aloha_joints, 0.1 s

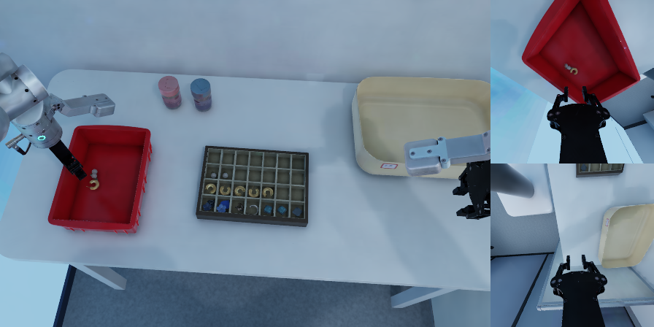R joints 150 52 -146 -101 36 29 80, 383 -294 269, 0 -1 -100, 100 2 0, 30. L joints -119 49 144 -72 -60 49 -52, 455 430 109, -1 1 -100, -64 -77 0, 33. Camera 122 37 862, 45 4 -89, 9 -100 0
[-2.078, 0.852, 2.515, -1.255, -1.039, 0.856, -0.910, 0.48, 2.620, 0.900, -2.540, -1.760, 0.625, 0.498, 1.390, 0.42]

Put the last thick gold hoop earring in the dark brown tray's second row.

[-1.997, 0.766, 2.515, -1.180, -1.047, 0.875, -0.919, 0.48, 2.620, 0.900, -2.540, -1.760, 0.625, 0.498, 1.390, 0.42]
